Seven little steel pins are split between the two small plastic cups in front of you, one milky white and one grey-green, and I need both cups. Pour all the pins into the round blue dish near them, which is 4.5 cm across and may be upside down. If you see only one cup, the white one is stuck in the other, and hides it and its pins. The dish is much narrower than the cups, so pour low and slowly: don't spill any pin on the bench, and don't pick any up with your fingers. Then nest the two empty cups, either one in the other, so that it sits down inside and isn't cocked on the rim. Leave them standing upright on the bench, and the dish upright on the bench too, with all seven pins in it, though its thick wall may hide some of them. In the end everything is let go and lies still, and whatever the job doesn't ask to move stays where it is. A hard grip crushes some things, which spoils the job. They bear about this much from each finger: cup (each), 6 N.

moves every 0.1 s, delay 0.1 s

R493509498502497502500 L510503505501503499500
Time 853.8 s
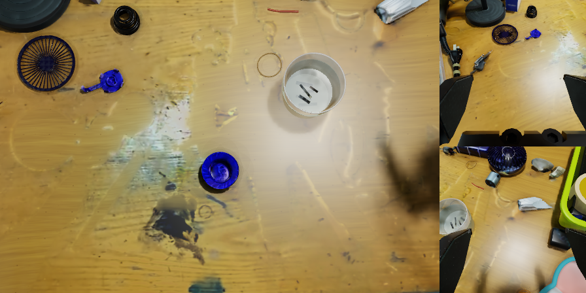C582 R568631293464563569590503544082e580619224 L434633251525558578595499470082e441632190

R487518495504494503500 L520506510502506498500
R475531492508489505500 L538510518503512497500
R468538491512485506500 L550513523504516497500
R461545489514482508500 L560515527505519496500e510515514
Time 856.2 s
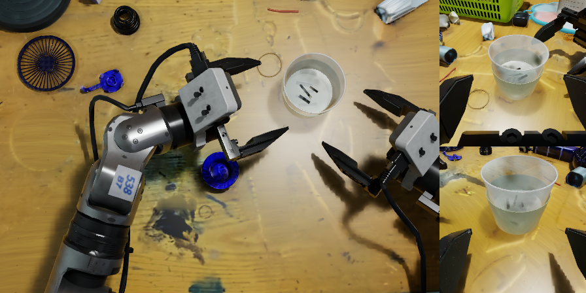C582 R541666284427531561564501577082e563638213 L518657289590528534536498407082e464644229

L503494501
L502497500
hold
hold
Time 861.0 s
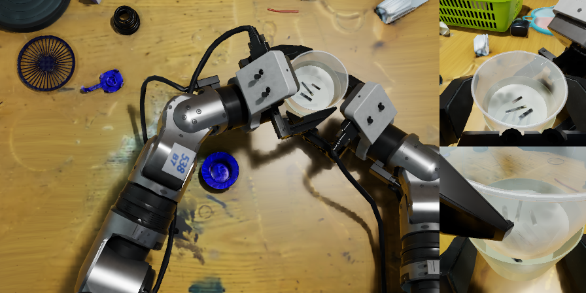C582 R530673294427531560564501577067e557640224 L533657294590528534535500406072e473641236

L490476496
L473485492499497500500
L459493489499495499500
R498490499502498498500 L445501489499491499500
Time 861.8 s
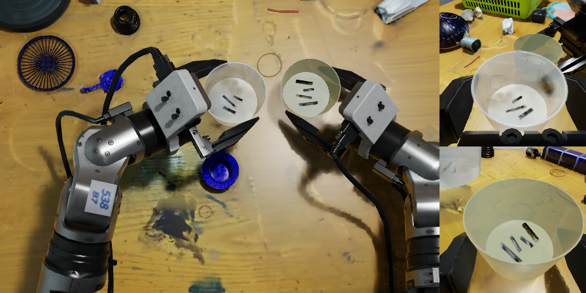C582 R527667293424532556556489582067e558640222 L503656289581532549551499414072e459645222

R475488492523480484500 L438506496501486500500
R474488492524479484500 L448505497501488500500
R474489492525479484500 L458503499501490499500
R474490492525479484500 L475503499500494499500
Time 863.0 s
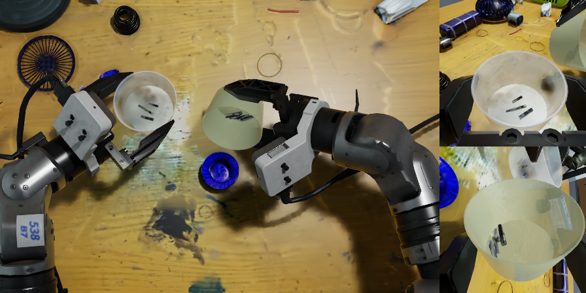C582 R504661284417549527470421553067e560636230 L482658289573531562565500424072e453645214

R492502485517485490500
R495500491511491495500
R497499496506495498500
R498498499
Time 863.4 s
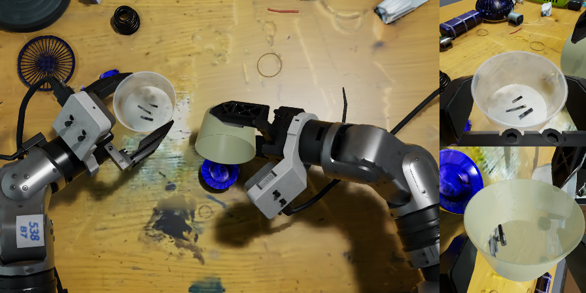C582 R503662280419554523456418537067e561636230 L482658289572531562565500424072e453645214

R499497500
R499496501
R499496501
R499497501
R499497501
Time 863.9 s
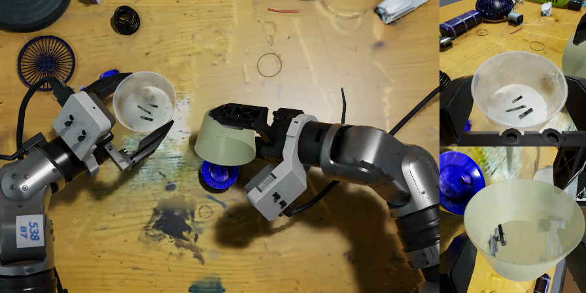C582 R503662279419554523456418536067e561636230 L482658289572531562565500424072e453645214

R499498502
R500498501
hold
hold
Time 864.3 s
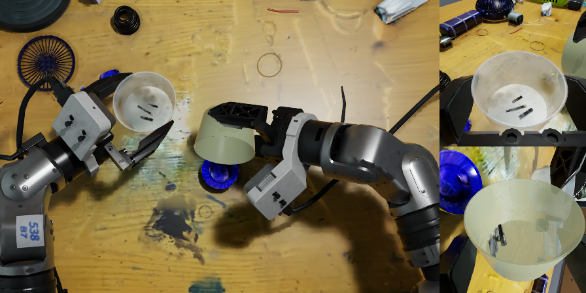C582 R502662280419553523456417536067e561636230 L482658289572531562565500424072e453645214

hold
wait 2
R499503499506500499500
R499505498512500499500
R499505497517500498500
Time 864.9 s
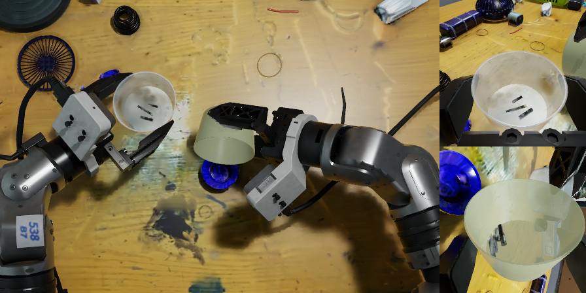C582 R502662280419552527457416532067e561636229 L482658289572531562565500424072e453645214

R498503497519500497500
R498500497519500497500
R498498498518500497500
R499498498515500498500
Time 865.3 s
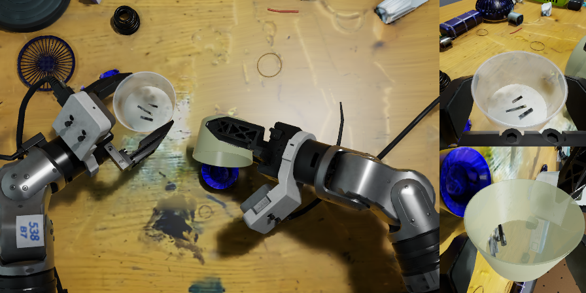C582 R502663278420548537454412514067e561638224 L482658289572531562565500424072e453645214

R498498498513500498500
R498498497511499498500
R498498497510499499500
R498498497509499499500
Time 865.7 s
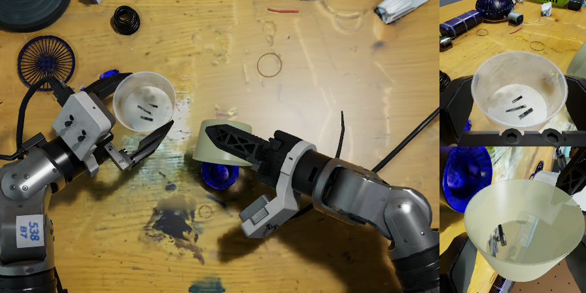C582 R502661277421543543453412501067e562638220 L482658289572531562565500424072e453645214

R499499497508500499500
R499499497507500498500
R499500497507500498500
R498500496507500499500
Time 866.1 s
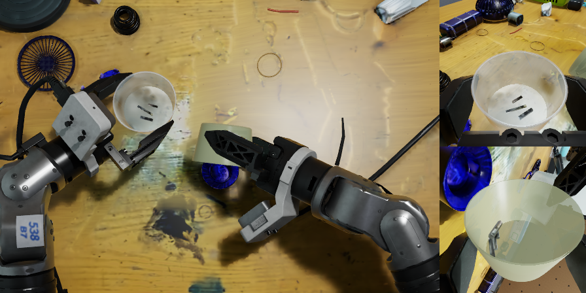C582 R502661277422541547451413494067e562638218 L482658289572531562565500424072e453645214

R498500496507500499500
R498499496507499499500
R498499497508499499500
R498500496508499499500
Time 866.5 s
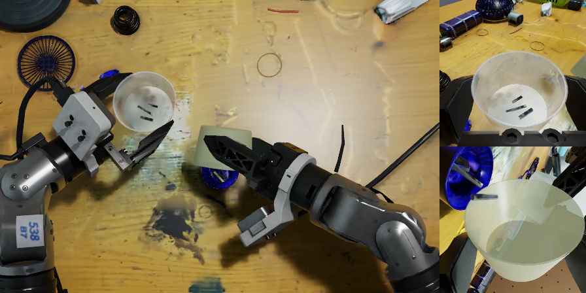C582 R502660276422537550451414487067e562638216 L482658289572531562565500424072e453645214

R499500496508500499500
R498499496507500499500
R498499496507500499500
R497499496508499499500e507496499
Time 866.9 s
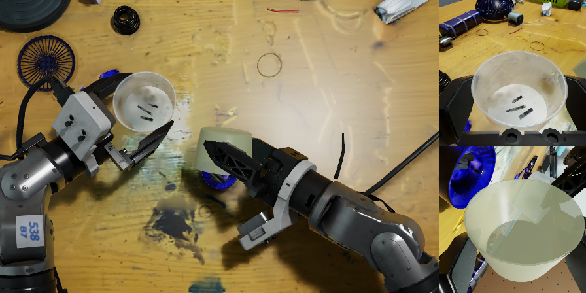C582 R502660275422534553449416480067e563638214 L482658289572531562565500424072e453645214

R497500495508499499500e509495500
R498500495508499499500
R497498496508500500500
R498500496505500499500
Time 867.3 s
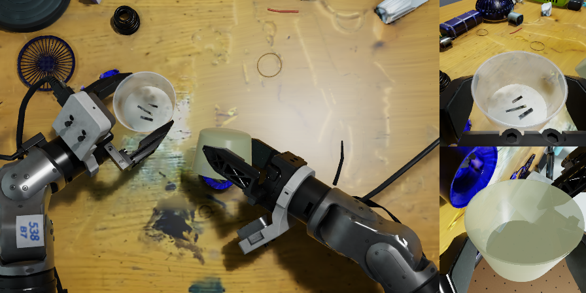C582 R502659275423530556449419472067e565637214 L482658289572531562565500424072e453645214

R498500497e503498501
R497500497e503498502
R498501498
R498500498
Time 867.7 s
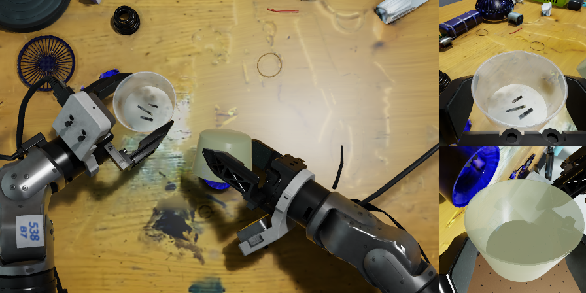C582 R501659274423529556448420470067e565636214 L482658289572531562565500424072e453645214

hold
hold
hold
hold
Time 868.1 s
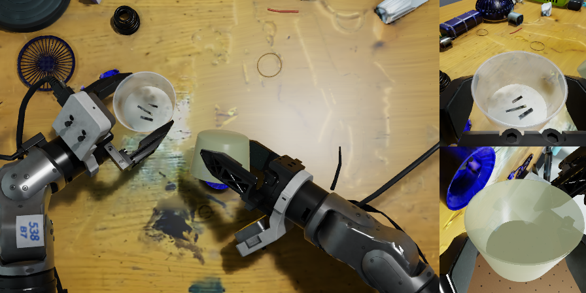C582 R501659274423529556448420470067e565636214 L482658289572531562565500424072e453645214

hold
R501500505493500500500
R501500510485500501500
R503498515474501505500
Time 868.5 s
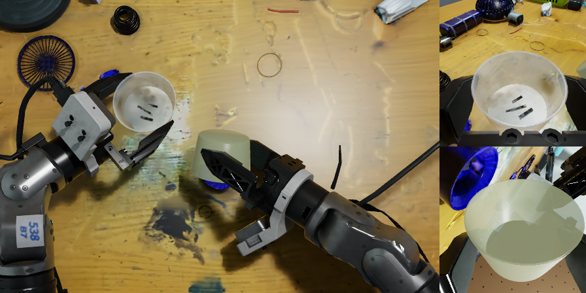C582 R501659275423533554448418475067e566636216 L482658289572531562565500424072e453645214

R505499517467502507500
R508501515464505512500
R510501512464508516500
R512502508466513520500
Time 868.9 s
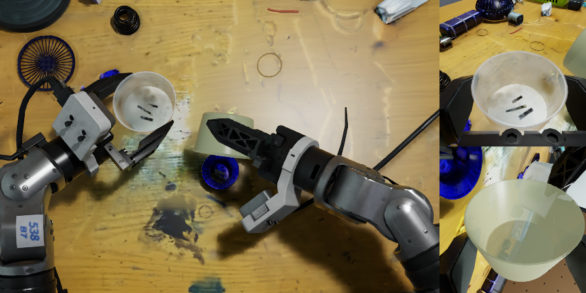C582 R504660280421543543457410511067e566635223 L482658289572531562565500424072e453645214

R512500507469516522500
R513500507470517523500e501501494
R515501508470518522500e501500494
R516501508470518522500 L504500499504504504500
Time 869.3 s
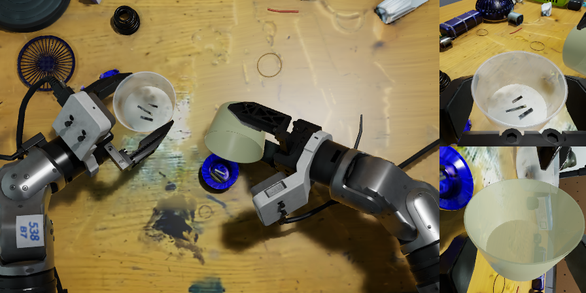C582 R508662282419539544486414549067e565636222 L482658289572531562565500424072e453644214

R514502506470518523500 L508500497508509508500
R515500508471519523500 L514501495513516514500
R515501508471519522500 L517500494517520517500
R516501508471519522500 L519500494519522519500
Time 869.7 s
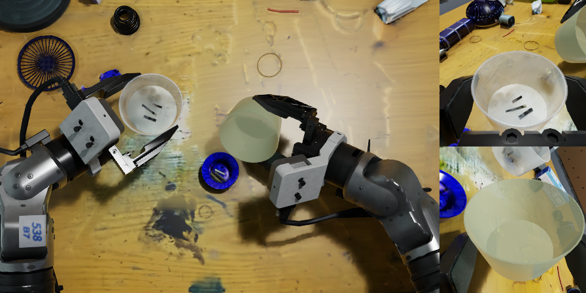C582 R512663283419534548519438576067e564637219 L485658287578531555552517416072e452644215

R516501508470518522500 L520501493519522519500
R516501508470518523500 L520501493519522519500
R515501508471518523500 L520501493519522519500
R513506506474517520500 L519501493519522519500
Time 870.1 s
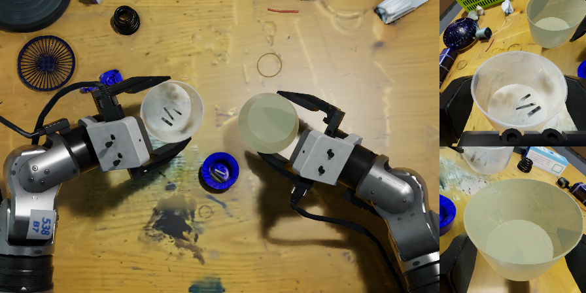C582 R518665284422531554548476584067e563638216 L492657285583538541522546414072e450642219

R513511506477515518500 L519502492519522519500
R508516504486509511500 L519502492519522519500
R506521503493505506500 L518502493519522519500
R502516503 L517503492519522519500
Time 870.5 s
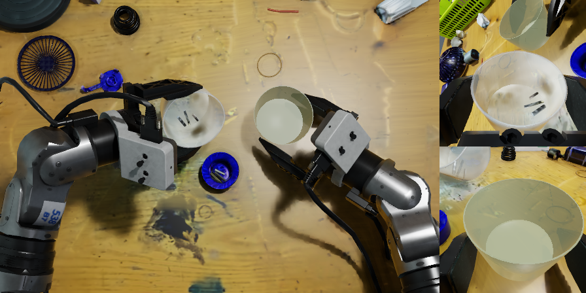C582 R520671285424531558561501579067e561639215 L499657282583547530489566426072e449640224

R501510502 L516504491519522519500
R501504501 L513507488518521519500
R501502501 L511509486518521519500
R501502501 L508509485516518516500
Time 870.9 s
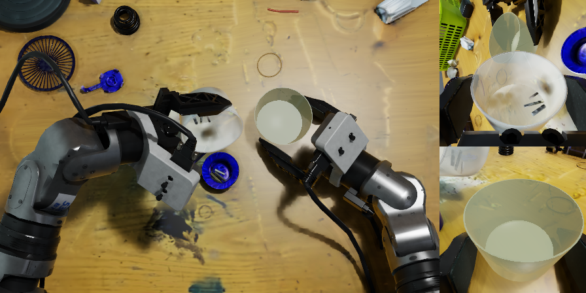C582 R521673285424529558561501579067e559640216 L503659278578559520457574448072e449638228

R501502501 L506508486515515513500
R501502501 L503504492509509507500
R501502501 L501501497505504503500
hold
